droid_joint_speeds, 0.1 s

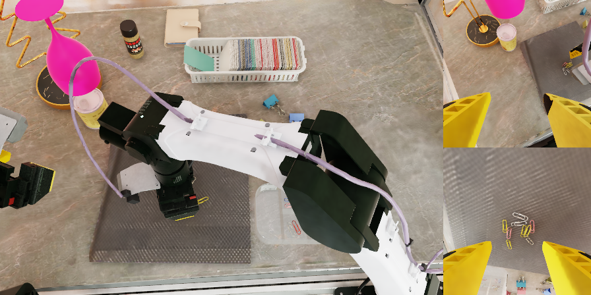R joints 59 129 106 -68 0 -43, 223 65 51, -1 -1 -100, 98 20 -1, 75. L joints 18 55 48 -54 22 34, 235 304 166, 52 -25 -82, -42 -91 1, 79. Camera -21 -11 703, 45 -1 -89, -5 -100 -1

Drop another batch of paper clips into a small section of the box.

[-0.05, 0.06, -0.20, 0.33, -0.02, 0.00, 0.20, 0.00, 0.00, 0.00, 0.00, 0.00, 0.00, 0.14]
